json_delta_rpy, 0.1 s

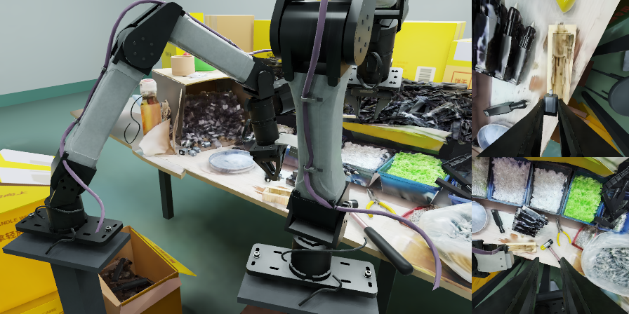R 279 -314 238, 40 -7 -91, -18 -98 0, 30. L 295 -127 65, 7 -23 -97, -99 12 -10, 19. Camera -440 -222 426, 89 24 -40, 26 -97 0

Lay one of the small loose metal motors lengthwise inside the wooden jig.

{"right": {"grip": 0.34}, "left": {"position": {"x": -0.4, "y": 0.0, "z": -0.4}, "rotation": {"roll": -0.1, "pitch": 0.3, "yaw": 0.0}, "grip": 0.00}}
